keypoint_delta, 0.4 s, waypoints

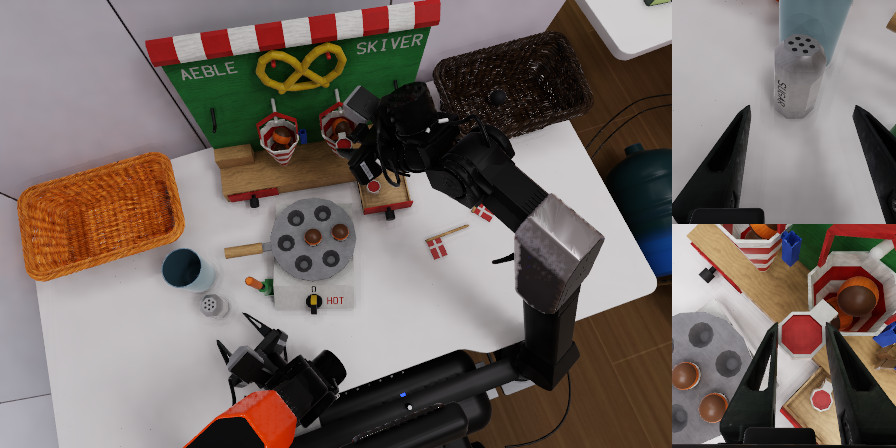R 22 650 321, -66 62 42, 58 7 81, 27. L -182 785 18, -71 25 65, 67 -4 74, 63. Camera 845, 0 96 27, 100 0 0

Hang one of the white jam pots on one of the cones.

R506513497511498522479495477 L500500500503500503497500497
